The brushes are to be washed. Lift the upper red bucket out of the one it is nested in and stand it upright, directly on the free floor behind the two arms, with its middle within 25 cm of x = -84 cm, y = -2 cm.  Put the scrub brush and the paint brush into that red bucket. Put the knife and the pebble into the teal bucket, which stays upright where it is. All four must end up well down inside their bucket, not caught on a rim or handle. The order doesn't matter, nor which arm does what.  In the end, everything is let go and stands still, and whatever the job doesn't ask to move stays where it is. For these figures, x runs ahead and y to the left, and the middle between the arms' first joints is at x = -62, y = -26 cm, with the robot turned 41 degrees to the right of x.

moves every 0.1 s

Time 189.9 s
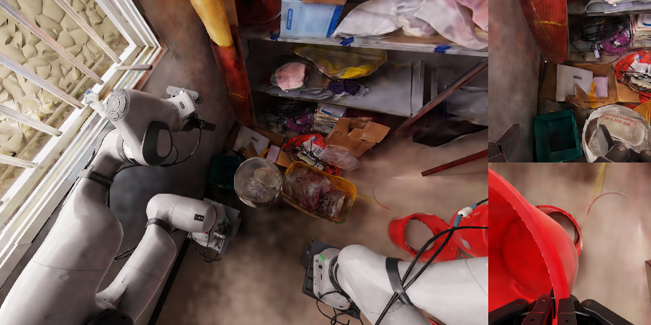C566 R731698269499598482522518596005e626593237 L436633350515588544592503462089e402585202

R478489486495500506494
R481488489495499504494
R486489492497499503494
R491492495
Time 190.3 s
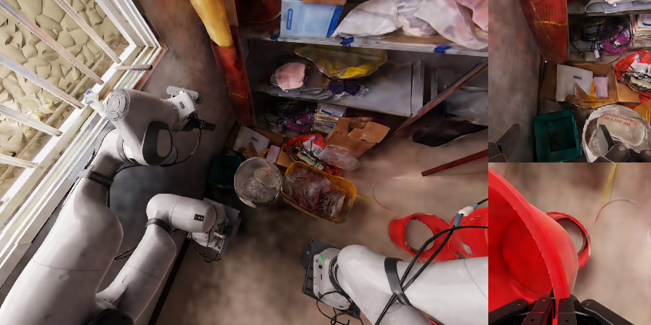C566 R727695267496597478521523595005e624592238 L436633350515588544592503462089e402585202

R495496497
R499500498
R501503499
R502503501
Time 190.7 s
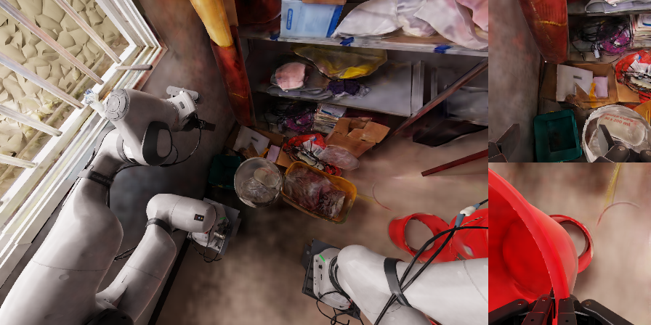C566 R725694265495597477521523595005e623590237 L436633350515588544592503462089e402585202

R503502502
R504502502
R504502502
R504502502
R504502502
R504502502
R504502502
R504501502
R504501502
R503501502
R502501501
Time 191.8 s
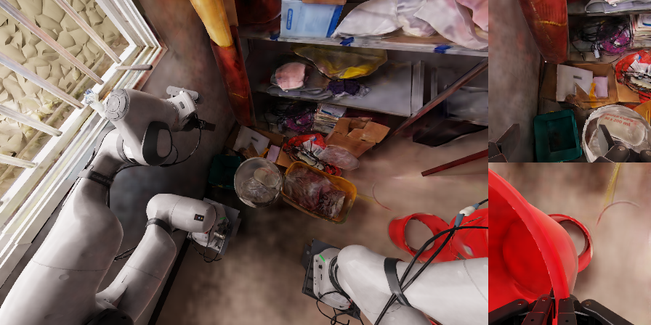C566 R726695266495597477521523595005e623591237 L436633350515588544592503462089e402585202

hold
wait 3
R497499505e499499501
R489499518501501500494e495496504
R475499538502502499494e488492510
